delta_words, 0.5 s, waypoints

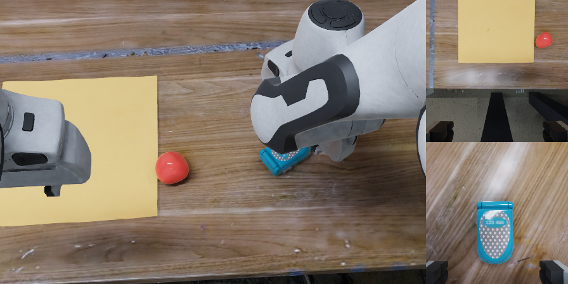R 152 828 504, -2 100 0, -57 -1 82, 78. L -236 605 283, 0 100 -2, 100 0 6, 78. Camera 906, 0 87 50, 100 0 0

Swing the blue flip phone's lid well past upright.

R left 10 down 23 near 5 tipaway 0
